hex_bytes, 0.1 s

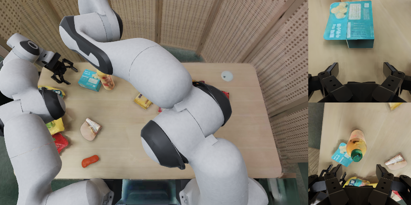R -263 648 464, -24 97 -9, 32 0 -95, 65. L -499 899 517, 58 79 -21, -33 -1 -94, 85. Camera 924, 0 93 36, 100 0 0

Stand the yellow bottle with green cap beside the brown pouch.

80F7ED86D8008008003DA800800800800800800005
